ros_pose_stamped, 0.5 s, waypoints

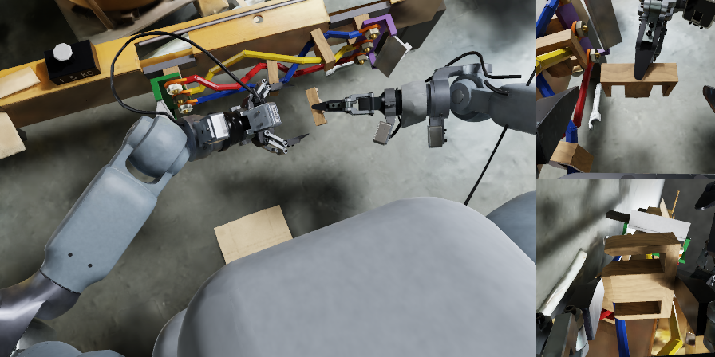R 353 -180 284, 35 91 -22, -18 30 94, 55. L 349 -136 325, 5 -89 -46, -98 5 -21, 94. Camera 101 23 1206, 16 -6 -98, -35 -94 0
right_pose: {position: {x: 0.3529, y: -0.1796, z: 0.2843}, orientation: {x: 0.036, y: 0.781, z: 0.591, w: 0.199}}
right_gripper: {position: 0.0546}
left_pose: {position: {x: 0.3489, y: -0.1359, z: 0.3246}, orientation: {x: 0.548, y: -0.656, z: 0.417, w: 0.308}}
left_gripper: {position: 0.0939}

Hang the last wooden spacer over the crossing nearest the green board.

right_pose: {position: {x: 0.3529, y: -0.1796, z: 0.2843}, orientation: {x: 0.037, y: 0.781, z: 0.591, w: 0.200}}
right_gripper: {position: 0.0136}
left_pose: {position: {x: 0.3510, y: -0.1760, z: 0.2995}, orientation: {x: 0.549, y: -0.657, z: 0.415, w: 0.308}}
left_gripper: {position: 0.0944}
